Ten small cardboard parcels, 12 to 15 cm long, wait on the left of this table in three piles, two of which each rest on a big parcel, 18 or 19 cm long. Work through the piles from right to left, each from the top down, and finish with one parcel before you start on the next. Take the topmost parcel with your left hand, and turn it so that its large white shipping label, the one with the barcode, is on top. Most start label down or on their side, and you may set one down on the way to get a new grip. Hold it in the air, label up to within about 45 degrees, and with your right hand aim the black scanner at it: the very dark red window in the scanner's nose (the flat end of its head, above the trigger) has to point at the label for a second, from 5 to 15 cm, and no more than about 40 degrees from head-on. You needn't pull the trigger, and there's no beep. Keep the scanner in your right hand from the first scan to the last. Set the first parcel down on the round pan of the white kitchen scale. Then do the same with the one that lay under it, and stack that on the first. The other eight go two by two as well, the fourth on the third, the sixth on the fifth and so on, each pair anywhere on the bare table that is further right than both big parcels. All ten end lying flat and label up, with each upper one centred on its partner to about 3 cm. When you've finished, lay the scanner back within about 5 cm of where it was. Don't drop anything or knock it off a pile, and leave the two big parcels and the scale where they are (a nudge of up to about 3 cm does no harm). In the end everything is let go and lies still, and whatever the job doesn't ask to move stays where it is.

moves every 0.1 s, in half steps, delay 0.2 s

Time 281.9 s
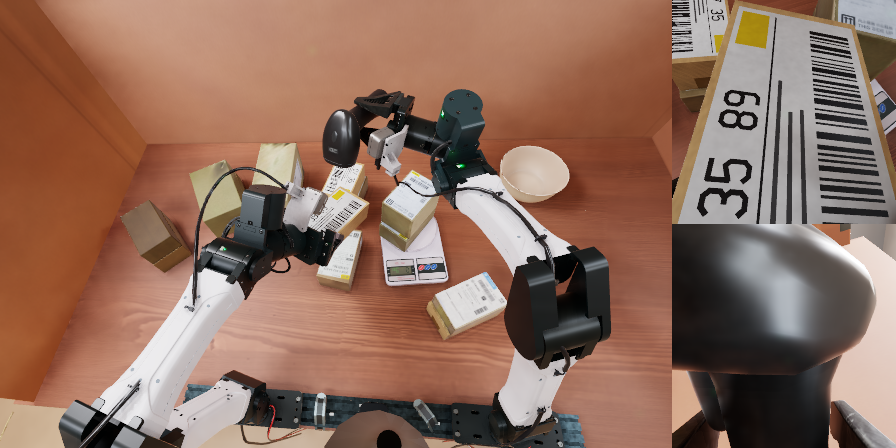C560 R498611372410494544517404521055 L481651333551567554580485443083

R498504502 L499492506
L498492504
L500492504
L500492504
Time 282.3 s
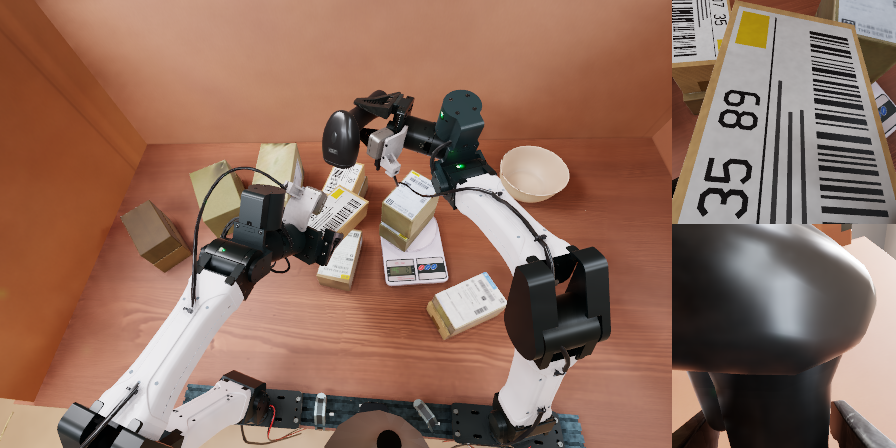C560 R498611372410494544517404522055 L480650333550567555581486443083

L500492504
L500494502
hold
hold
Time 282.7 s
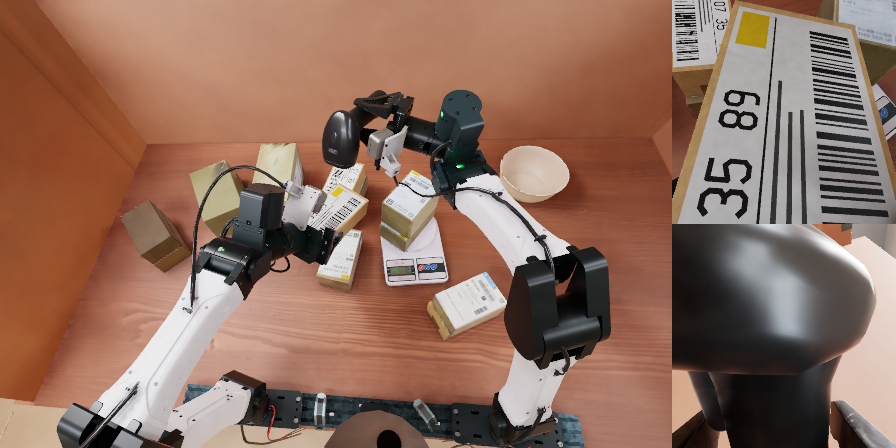C560 R498611372410494544517404522055 L480649333550566556581487442083

hold
hold
hold
hold
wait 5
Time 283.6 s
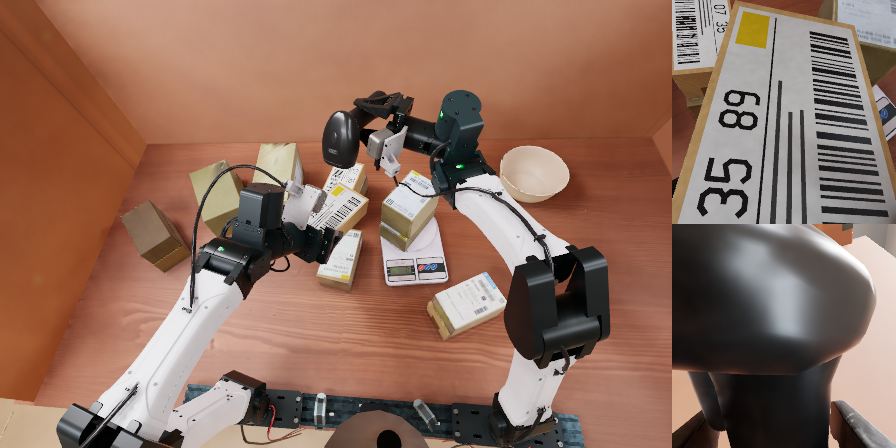C560 R498612372410495544517404522055 L480649333550566556581487442083

hold
R527492512 L504520500506492499490
R552486526 L506538499510482501490
R546484522 L501546492504482502490
R564478525502506502490 L493566487500476504490
R570476522502512502490 L493568493506470503490
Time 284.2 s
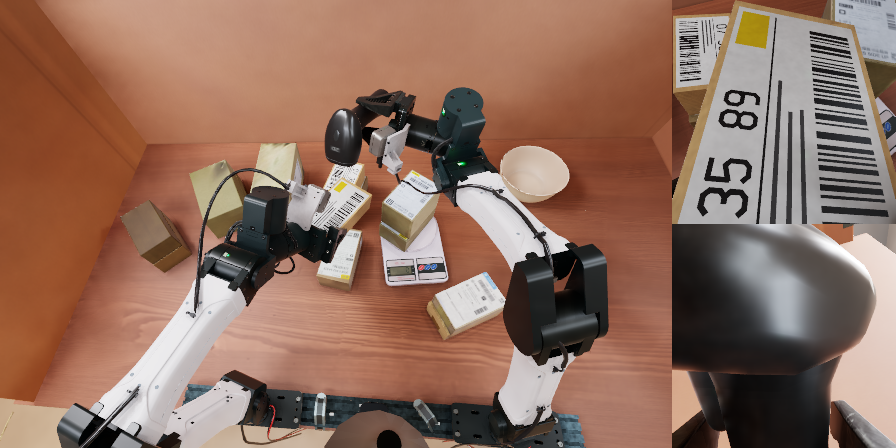C560 R503611376411495546517404522055 L483651334549562562582491444083

R570474520500514502490 L493570489506470503490
R580470521500518502490 L487582489506462503490
R586462519502520502490 L485586493512456503490
R565460510506516501490 L481572494506462503490
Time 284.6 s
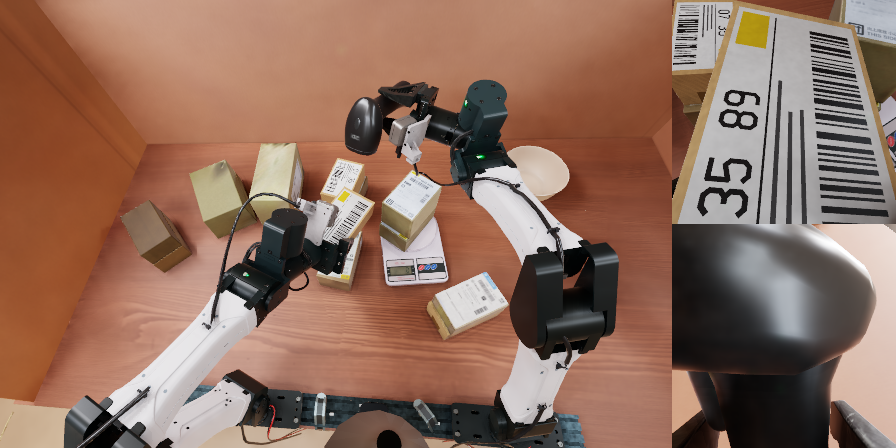C560 R512612380414496552518404522055 L486659333544557570587494451083

R561452509508516501490 L471578494506460505490
R555448505508514501490 L472580500511458507490
R546448500510512501490 L473578494505464508490
R536452495510508501490 L465580491497472510490
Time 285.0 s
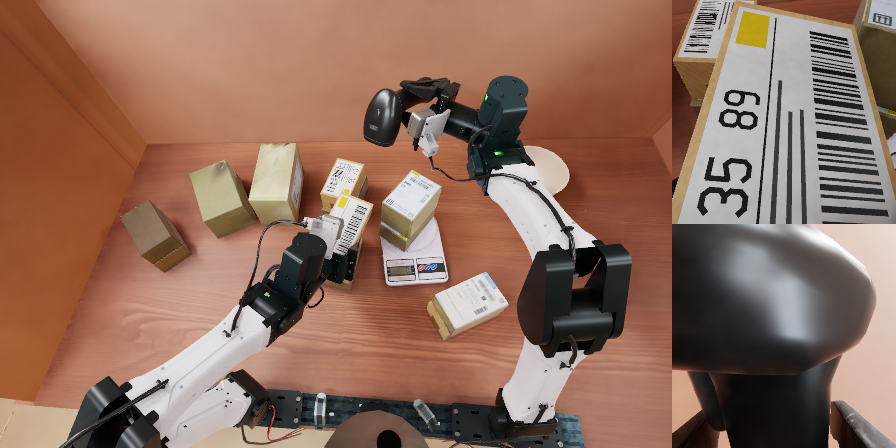C560 R522611384419497559520405523055 L488667333532549581593498464083

R521456490510506501490 L467564495499478506490
R513456487510502501490 L473562494496486504490
R513456487508502501490 L477562490494490504490
R511456487508502501490 L479556488494492504490
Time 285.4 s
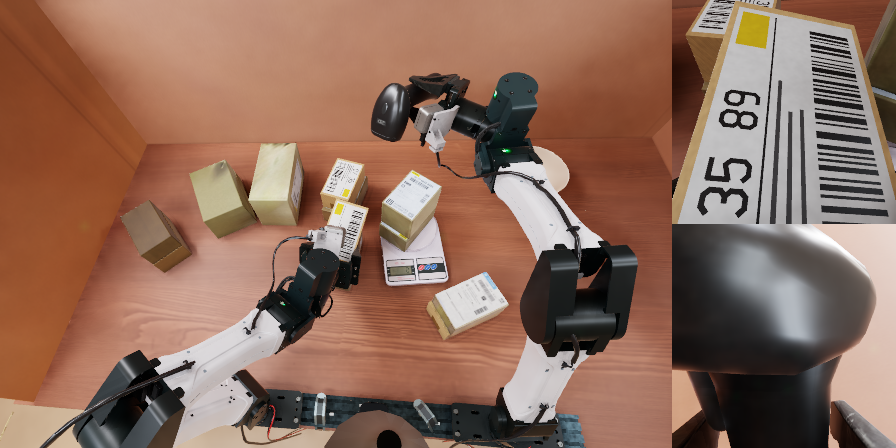C560 R524611384421497561521405522055 L486673334526548584596499471083

R511456487510502501490 L479552490494492504490
R511458487508502501490 L479550490494492504490
R509464487508502501490 L479550488494492504490
R505470490506502501490 L479548488494492504490
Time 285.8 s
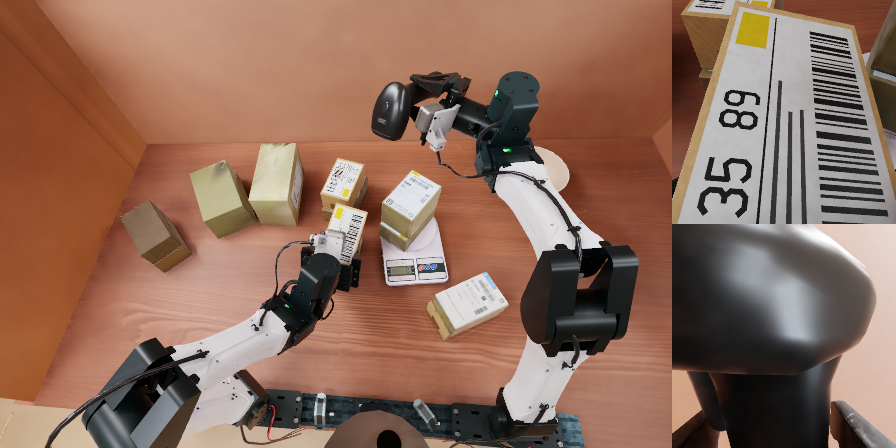C560 R525610384421496561521404521055 L486677334526548584596499471083

R501482494 L479544488494492504490
R500494500 L479538488494492504490
R500504502 L479534488494494504490
R500504502 L481530488496494504490
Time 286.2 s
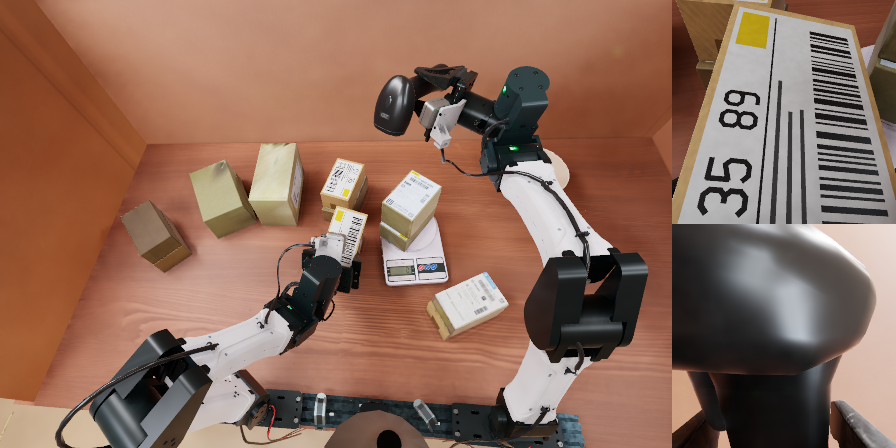C560 R526605383421494561521404518055 L486680334525548584596499471083

R500506502 L481530488496494504490
R498506502 L481530486494494504490
R498506502 L479530486495494506490
R498506502 L483524489496494504490
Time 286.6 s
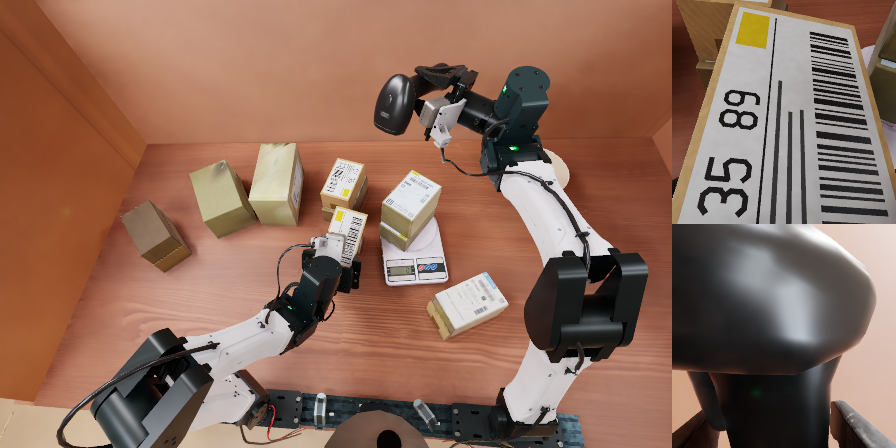C560 R526605383422494562522404517055 L485681333525549584596500472083

R498506502 L490514495
R498506500 L496506496
R498506500
R498506500
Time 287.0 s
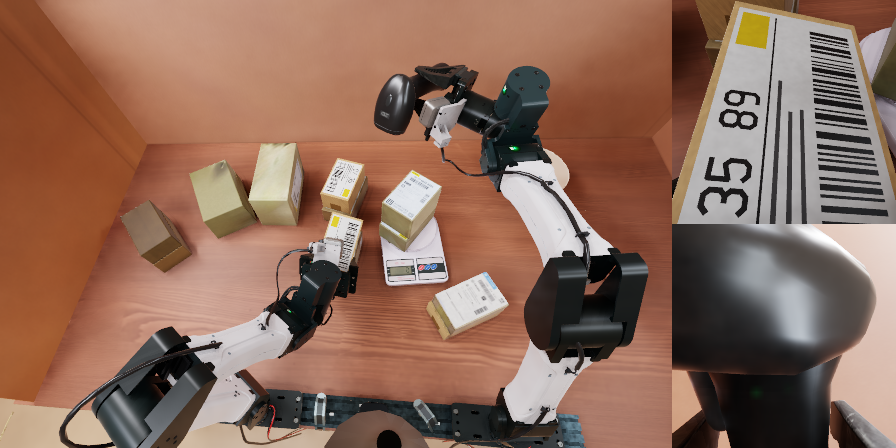C560 R526605383422494562522404517055 L483683332522550584597501474083

R498506500
R500506500
R500506502 L500500500500500500514
R500506500 L500500500500500500510
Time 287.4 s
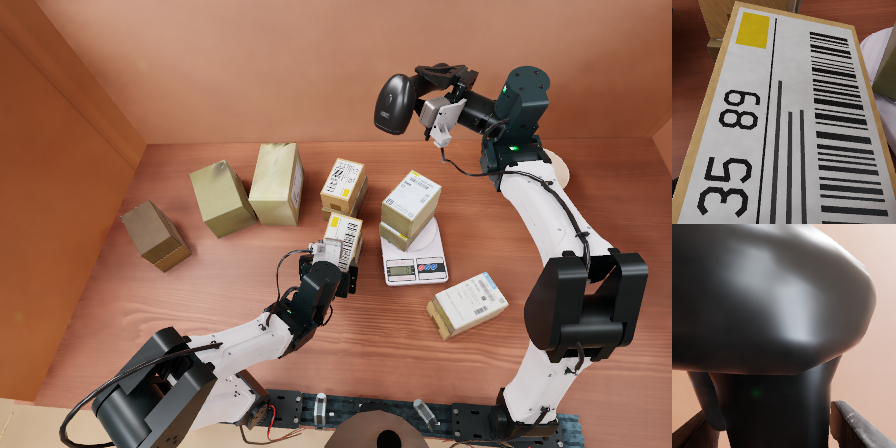C560 R526605383422494562522404517055 L483683332522550584597501475083

R500506500 L500500500500500500508
R500506502
R500506500
R500506500
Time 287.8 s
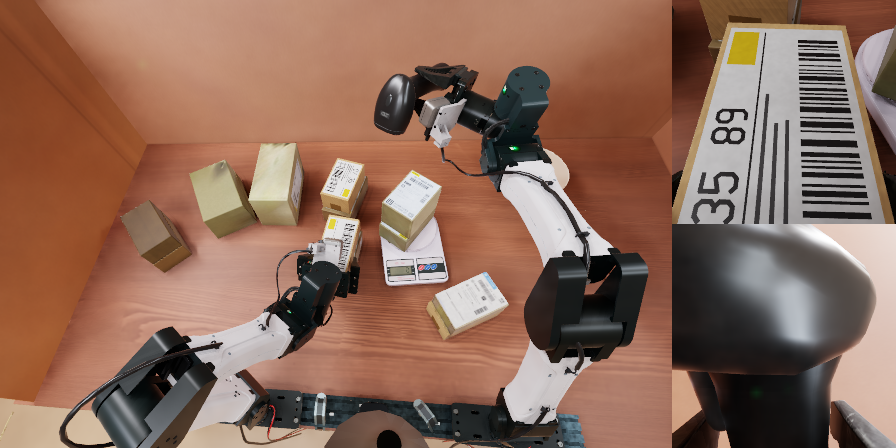C560 R526605383422494562522404517055 L483683332521550584597501475092

R500506500 L502468500
R498506500 L502434500
R498506500 L497388510506500496500
R500506500 L496354524513498487500
R500504502 L468392527511490489500
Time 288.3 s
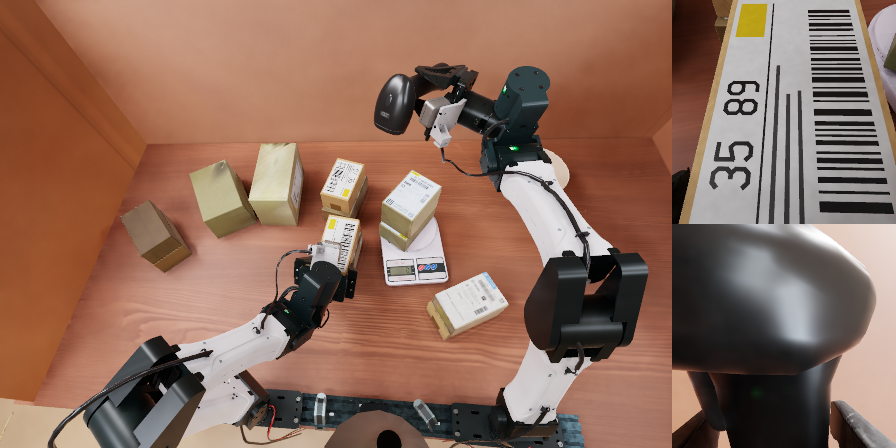C560 R526605383422494562522404517055 L481680330519555581597504475092

L440440527507484491500
L424476523504482496500
L447486515502488498500
L444496505500492500500
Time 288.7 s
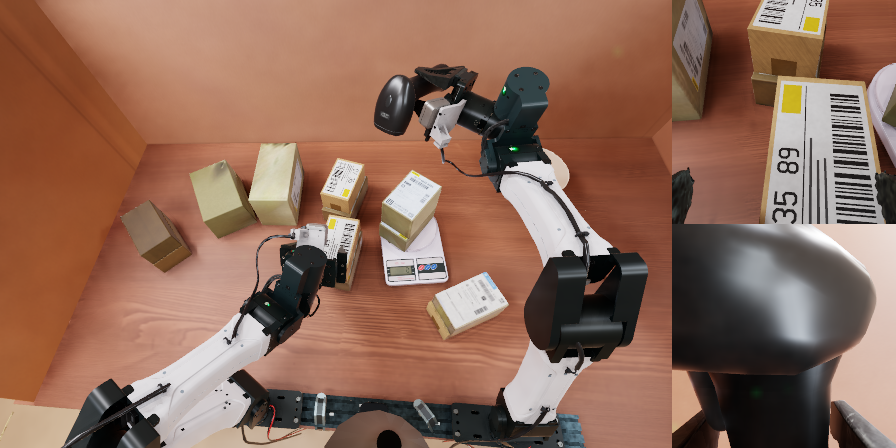C560 R526606383422494562522404518055 L473668334513551585599500484092

L432504502498490502500
L414502501500488502500
L444498501500494502500
L446500499500496502500
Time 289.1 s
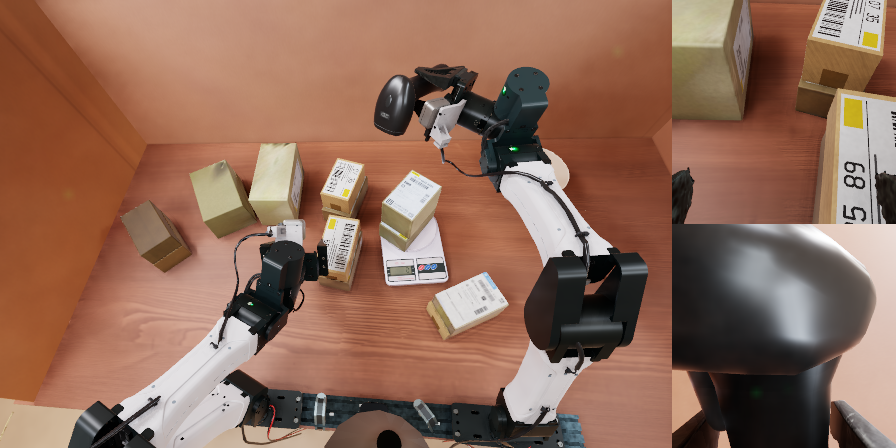C560 R526606383422494562522404518055 L461667336505550587600499494092

L436500497500494502500
L417500497500490504500
L448498496
L449500494500496504500
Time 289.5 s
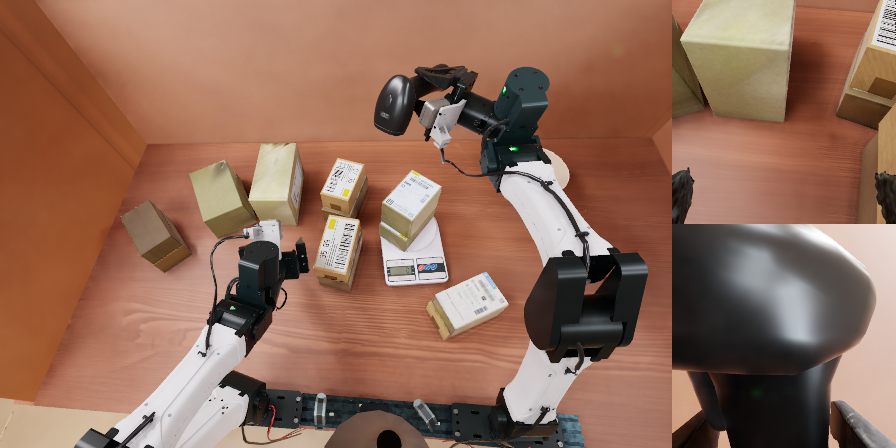C560 R526606383422494562522404518055 L449667336497549587600499504092

L439500493500494502500
L421498493502488502500
L447496494
L449496494502496504500
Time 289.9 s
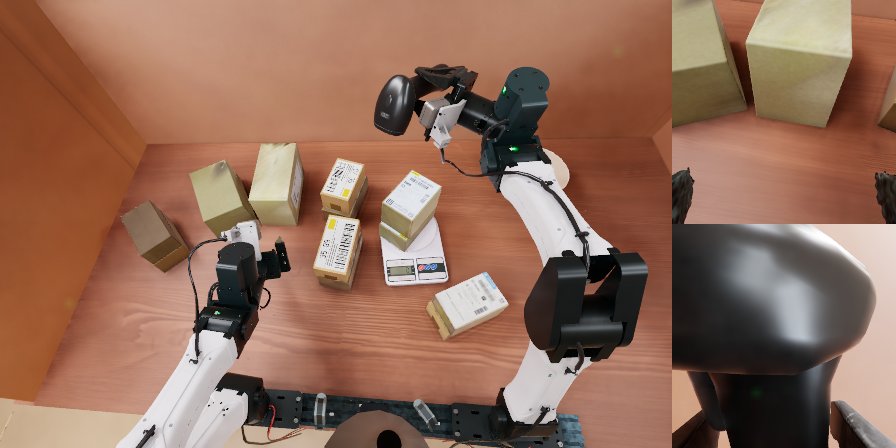C560 R526606383422494562522404518055 L436667335488548587599500513092

L439494495502494504500
L423494495504488504500
L449494496504496504500
L449496496504496504500
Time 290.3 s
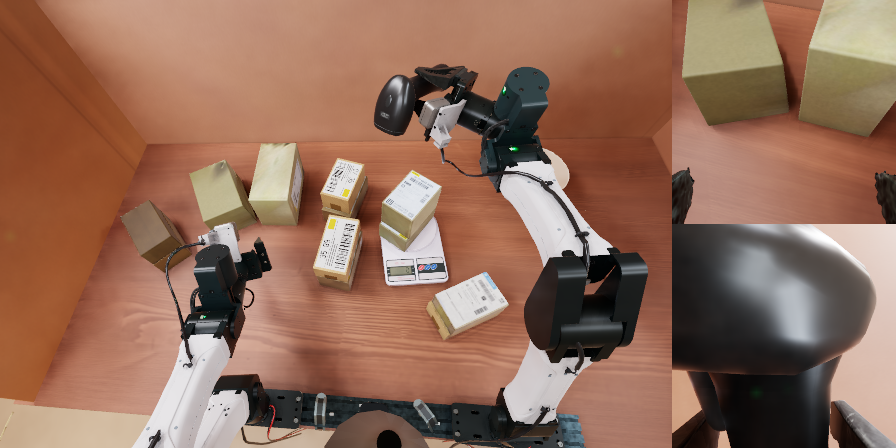C560 R526606383422494562522404518055 L426666335481547586598500522092

L440498497504492502500
L423500497504486502500
L449506496500494502500
L449508496500494502500
